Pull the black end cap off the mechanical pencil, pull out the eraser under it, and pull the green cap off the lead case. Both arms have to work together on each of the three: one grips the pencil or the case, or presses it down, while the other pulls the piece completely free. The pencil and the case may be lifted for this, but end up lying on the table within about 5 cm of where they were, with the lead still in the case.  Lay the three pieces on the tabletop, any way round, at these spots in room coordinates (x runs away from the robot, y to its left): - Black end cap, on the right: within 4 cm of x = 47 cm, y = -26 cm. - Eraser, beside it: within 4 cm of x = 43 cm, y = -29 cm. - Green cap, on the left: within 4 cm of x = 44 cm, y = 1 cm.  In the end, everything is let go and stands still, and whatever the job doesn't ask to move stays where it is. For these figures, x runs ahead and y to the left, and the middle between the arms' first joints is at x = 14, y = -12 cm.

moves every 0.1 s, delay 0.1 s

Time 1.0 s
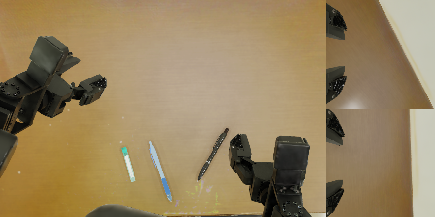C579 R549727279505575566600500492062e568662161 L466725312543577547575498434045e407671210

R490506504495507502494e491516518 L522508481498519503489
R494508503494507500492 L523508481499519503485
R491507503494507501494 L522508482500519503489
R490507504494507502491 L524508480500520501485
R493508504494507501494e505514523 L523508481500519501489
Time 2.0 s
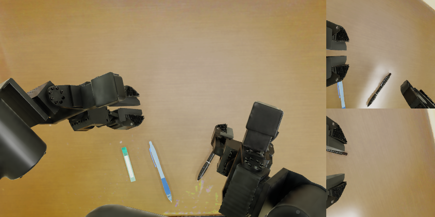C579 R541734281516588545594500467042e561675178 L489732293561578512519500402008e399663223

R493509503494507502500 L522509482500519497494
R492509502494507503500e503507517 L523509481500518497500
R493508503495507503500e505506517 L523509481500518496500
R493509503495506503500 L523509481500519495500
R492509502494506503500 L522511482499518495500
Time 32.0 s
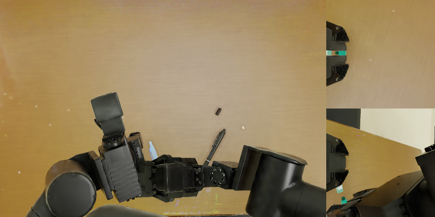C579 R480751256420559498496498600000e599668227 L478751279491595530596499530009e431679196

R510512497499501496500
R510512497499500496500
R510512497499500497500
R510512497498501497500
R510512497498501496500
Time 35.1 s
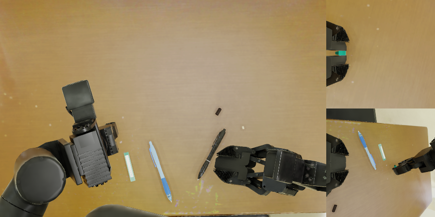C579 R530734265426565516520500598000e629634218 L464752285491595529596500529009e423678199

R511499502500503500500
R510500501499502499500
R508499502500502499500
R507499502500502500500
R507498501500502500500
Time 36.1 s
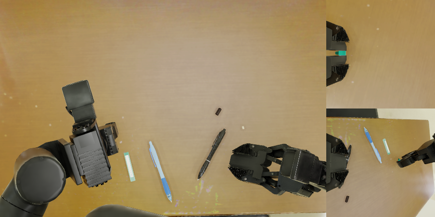C579 R536733266427566519525499597000e631629217 L464752285491595529596500529009e423678199

hold
L500500500500500500514
L500500500500500500513
L500492500503500501513
L499485500505500501507
L496476498508500502506
L490470498512500504500
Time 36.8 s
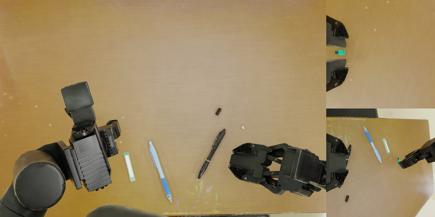C579 R536733267427566519525499597000e631629217 L464748285489593535596500530022e422677197

L487469497513500504500
L486470495513500504500
L483471495513500504505e487486470
L482473495512501504500e486483470
L487485496507500502500
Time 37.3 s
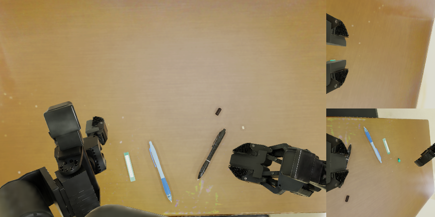C579 R536733266427566519525499597000e631629217 L457732285483581556596500529027e415671185

L494496497
L498500498
hold
hold
hold
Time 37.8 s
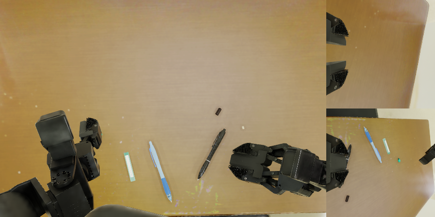C579 R536733266427566519525499597000e631629217 L454729284482579559596500529029e413669181

hold
hold
hold
hold
hold
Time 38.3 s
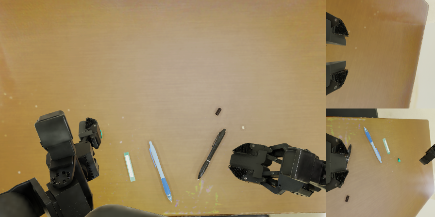C579 R536733266427566519525499597000e631629217 L454729284482579559596500529029e413669181

hold
hold
hold
hold
hold
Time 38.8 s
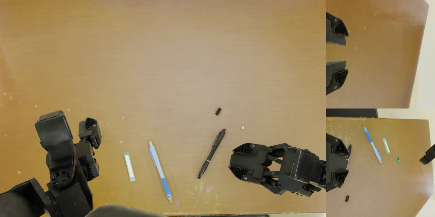C579 R536733266427566519525499597000e631629217 L454729284482579559596500529029e413669181

done
